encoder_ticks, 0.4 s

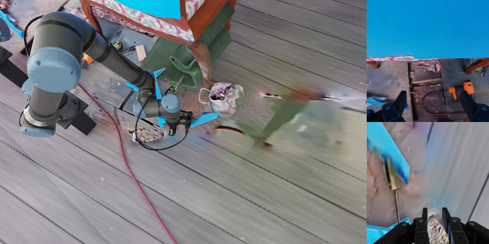R joints -140 -128 -115 -29 91 15, 247 -799 123, 0 0 -100, -91 -42 0, 28. L joints -46 -53 -111 -87 72 42, 367 357 648, 47 -1 -89, -2 -100 0, 88. Camera -56 -1095 1188, 31 24 -92, 56 -83 -3
457,594,742,1721,3085,2222,28,1525,1448,787,1064,2869,2521,88

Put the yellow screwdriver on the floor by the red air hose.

534,537,835,1686,3084,2182,40,1525,1448,787,1064,2869,2521,88
